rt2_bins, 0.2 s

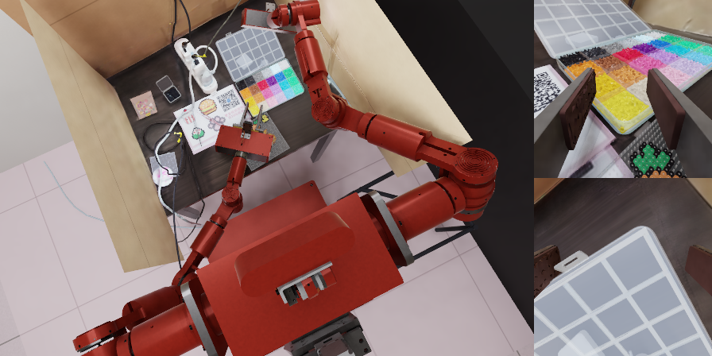R 695 -262 58, 49 -5 -87, -45 -87 -21, 94. L 468 -120 26, 77 -60 -24, -62 -79 0, 38. Camera 72 25 1142, 16 -7 -99, -43 -90 0

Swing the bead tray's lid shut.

0 116 125 147 126 143 133 0 128 127 129 127 124 127 152
